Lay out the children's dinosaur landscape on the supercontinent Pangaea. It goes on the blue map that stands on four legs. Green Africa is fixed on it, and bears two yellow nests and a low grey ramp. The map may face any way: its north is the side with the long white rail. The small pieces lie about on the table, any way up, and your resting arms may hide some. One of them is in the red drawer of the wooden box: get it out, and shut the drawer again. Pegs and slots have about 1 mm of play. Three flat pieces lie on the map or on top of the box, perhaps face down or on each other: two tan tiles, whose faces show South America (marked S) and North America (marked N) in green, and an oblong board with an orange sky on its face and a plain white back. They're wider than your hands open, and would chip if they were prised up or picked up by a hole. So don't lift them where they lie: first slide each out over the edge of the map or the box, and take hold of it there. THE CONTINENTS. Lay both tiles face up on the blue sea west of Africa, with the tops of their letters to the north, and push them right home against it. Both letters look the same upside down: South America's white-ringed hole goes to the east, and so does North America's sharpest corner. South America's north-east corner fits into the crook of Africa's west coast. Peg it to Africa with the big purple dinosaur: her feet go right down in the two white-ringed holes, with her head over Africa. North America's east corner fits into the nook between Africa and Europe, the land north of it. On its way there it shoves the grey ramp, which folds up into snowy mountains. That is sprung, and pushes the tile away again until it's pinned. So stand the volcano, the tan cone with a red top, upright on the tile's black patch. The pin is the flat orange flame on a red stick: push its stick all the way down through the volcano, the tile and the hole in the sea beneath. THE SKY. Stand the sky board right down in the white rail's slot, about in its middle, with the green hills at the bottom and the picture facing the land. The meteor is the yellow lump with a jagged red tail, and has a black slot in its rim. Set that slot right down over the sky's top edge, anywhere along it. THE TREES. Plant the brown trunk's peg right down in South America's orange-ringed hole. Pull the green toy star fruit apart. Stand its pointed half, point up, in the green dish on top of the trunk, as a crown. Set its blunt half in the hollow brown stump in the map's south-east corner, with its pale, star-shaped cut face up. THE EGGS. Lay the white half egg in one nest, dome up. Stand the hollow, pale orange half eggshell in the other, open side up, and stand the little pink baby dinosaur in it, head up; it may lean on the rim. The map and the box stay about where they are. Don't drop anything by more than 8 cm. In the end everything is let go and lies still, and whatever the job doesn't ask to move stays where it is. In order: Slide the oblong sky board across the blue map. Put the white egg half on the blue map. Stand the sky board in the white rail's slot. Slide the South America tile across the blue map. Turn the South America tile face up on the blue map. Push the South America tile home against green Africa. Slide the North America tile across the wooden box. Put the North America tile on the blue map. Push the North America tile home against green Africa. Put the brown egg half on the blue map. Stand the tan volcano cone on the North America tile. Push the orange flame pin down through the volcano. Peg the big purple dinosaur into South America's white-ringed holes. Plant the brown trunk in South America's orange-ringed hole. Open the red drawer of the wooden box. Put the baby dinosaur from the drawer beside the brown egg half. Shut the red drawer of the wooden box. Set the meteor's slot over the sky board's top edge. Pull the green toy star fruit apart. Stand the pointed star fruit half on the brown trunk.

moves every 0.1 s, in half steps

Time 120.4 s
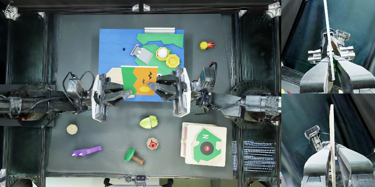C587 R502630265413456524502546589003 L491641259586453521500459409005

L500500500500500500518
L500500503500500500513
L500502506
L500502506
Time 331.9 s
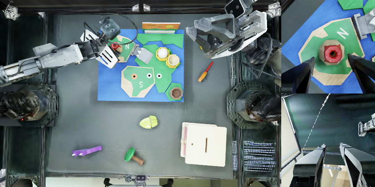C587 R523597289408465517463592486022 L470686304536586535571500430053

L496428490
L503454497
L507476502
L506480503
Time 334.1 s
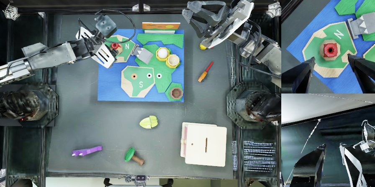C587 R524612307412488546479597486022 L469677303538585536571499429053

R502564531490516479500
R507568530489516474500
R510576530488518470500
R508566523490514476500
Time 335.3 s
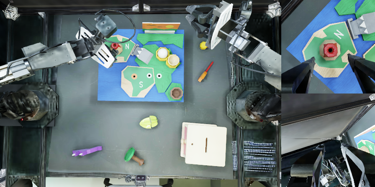C587 R532643318432534565517593468026 L469677303538585536571499429053

R521568499488506473500
R526570495485506473500
R528578489482504467500
R526566489486502472500
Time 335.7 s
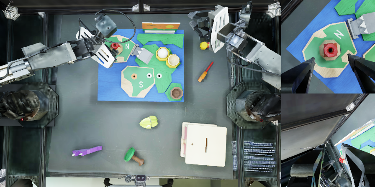C587 R536652318440549564528587460026 L469677303538585536571499429053

R530568485486502472506
R536574479482502467506
R529562483485502473500
R530562476483500471500
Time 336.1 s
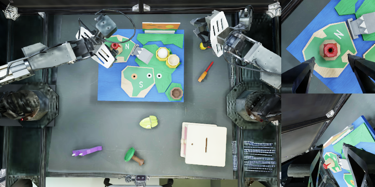C587 R542662316452564560541577451031 L469677303538585536571499429053

R537568472482498467500
R530558476485498473500
R534558472482498473500
R542564462479498470500
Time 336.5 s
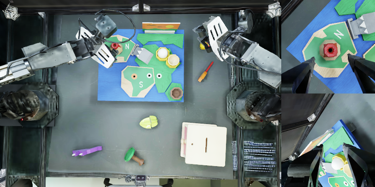C587 R546670312461575554551566445031 L469677303538585536571499429053

R534552469483498474500
R537552464482496473500
R544558457478494469500
R536546465482496476500
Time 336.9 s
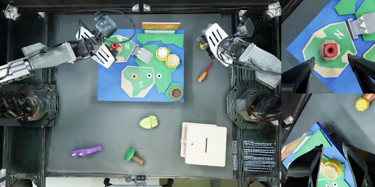C587 R553678306474587543562549439031 L469677303538585536571499429053

R537546461481496474500
R544550451476494470500
R537540461482494476500
R540540458479494476500
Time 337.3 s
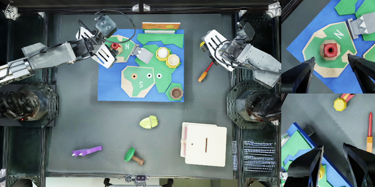C587 R558683300483593533568535436031 L469677303538585536571499429053

R547544448475492471500
R537536458480494477500
R536534459482494479500
R536534459480492480500
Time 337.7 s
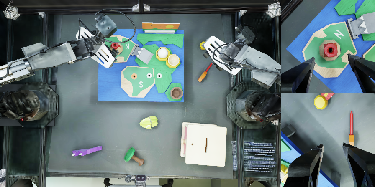C587 R564689293495598520575518436031 L469677303538585536571499429053

R537536458479492479500
R529528469485496484500
R524530479490498487500
R521532485493498490500
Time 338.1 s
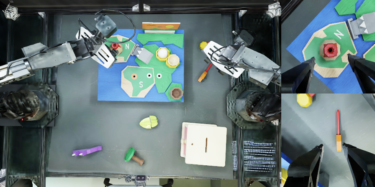C587 R567693289501599512577507437031 L469677303538585536571499429053

R520532486494498491500
R517530489496498493500
R516528490496498493500
R516526490494498494500
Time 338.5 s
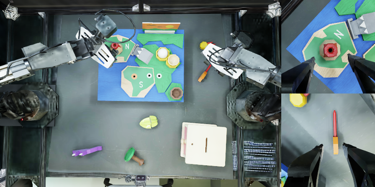C587 R568696288503599511578505437031 L469677303538585536571499429053

R517526489494498494500
R517524489496500493500
R516518493497500494500
R514514495
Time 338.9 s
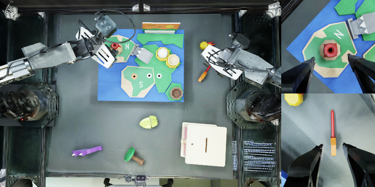C587 R569698287504600509579503439031 L469677303538585536571499429053

R513510496
R513510496
R513510496
R513508496
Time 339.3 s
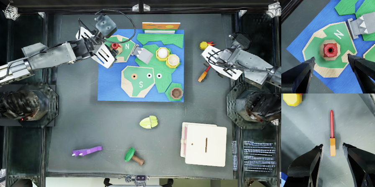C587 R569699287504600509579502439031 L469677303538585536571499429053

R509506497
R507504499
R504502499
hold
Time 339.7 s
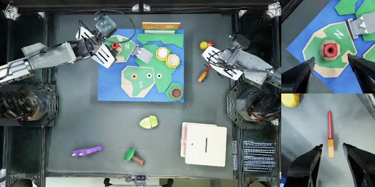C587 R570699286505600508579501439031 L469677303538585536571499429053

hold
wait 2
R501526504
R501550507
R503564509
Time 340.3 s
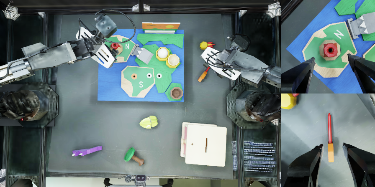C587 R570705287506599508579500439031 L469677303538585536571499429053

R503566509501500499500
R503558509
R503550506
R500530503
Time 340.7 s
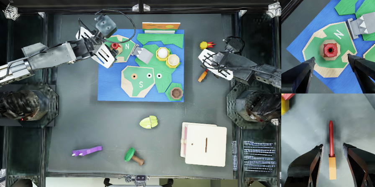C587 R571714288507599508579500439031 L469677303538585536571499429053

R501514501
hold
hold
R499500499500502500469
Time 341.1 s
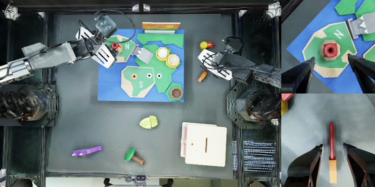C587 R571715288507599509579500439031 L469677303538585536571499429053

R499500499500502500469
R499500499500502500482
R499500499500500500495
R499500499500500500495
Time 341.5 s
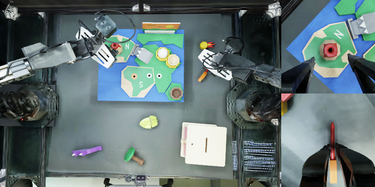C587 R571715288507599508579500438006 L469677303538585536571499429053

R500500500500500500495
R500480500
R500460500
R497432503
R490416507
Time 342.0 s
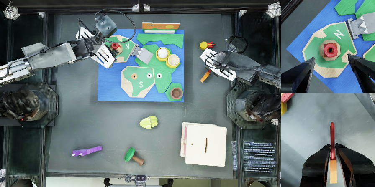C587 R572709287509599507578498438006 L469677303538585536571499429053

R487436507
R490464507
R490484507
R489488508
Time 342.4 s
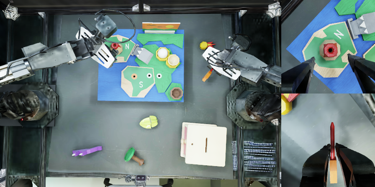C587 R573705287509599507578498438006 L469677303538585536571499429053

R489490508
R489490508
R490492507
R494494503
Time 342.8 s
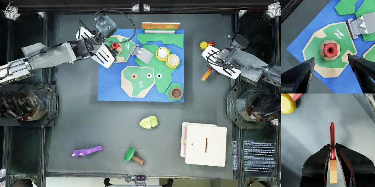C587 R571703288507599508578499438006 L469677303538585536571499429053

R497496503
hold
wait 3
R493474498499502504495 L503474494
R487446498497504506495 L507450487500502497500
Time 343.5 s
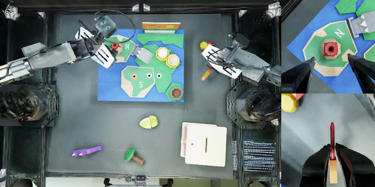C587 R570700288506600508578500438006 L469676302537586536571499430053

R466442491493508510495 L519430471502506493500
R448452484486514514495 L527426457503508489500
R435460479483516517495 L530430445504508487500
R430466476481516518495 L529430441503508486493
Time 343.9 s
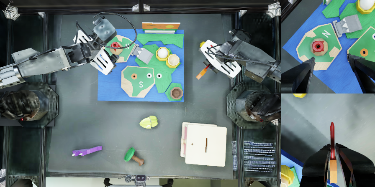C587 R562692286497600501573503431006 L472666294542584535568496427052

R430470474481516518495 L526434438503510486493
R427472474480514517495 L526434438503510486495
R451482481486510511495 L517454461503506489500
R451480481486508511495 L513454459503506489494
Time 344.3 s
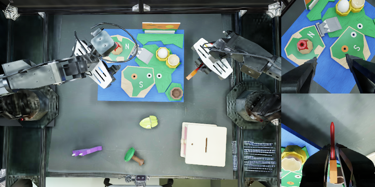C587 R552687284488599493567503426006 L475658285549581533563493423047

R442476478483512514495 L512450452502506487494
R430472474480514517495 L516442437500508486500
R451482478486508511495 L515456455500506489500
R451478478484508510495 L510458456500506489495
